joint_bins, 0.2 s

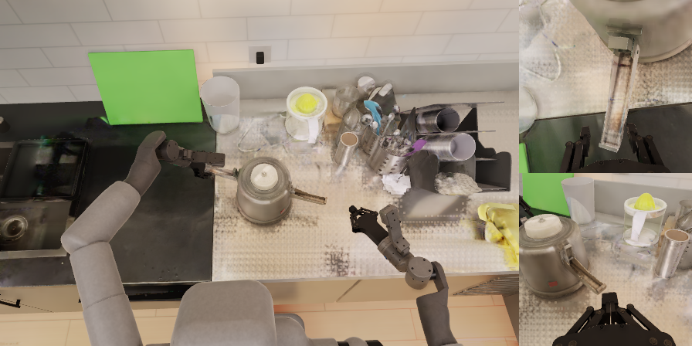R joints -49 54 34 -117 54 7 25, 412 -326 214, 84 48 -26, 50 -87 0, 0. L joints -95 24 119 -51 -44 3 -51, 624 124 127, 26 -40 -88, -94 11 -32, 47. Camera 4 -46 1222, 47 0 -88, -3 -100 -1

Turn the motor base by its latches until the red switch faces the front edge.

128 128 128 128 128 128 128 0 134 112 129 156 138 106 123 154
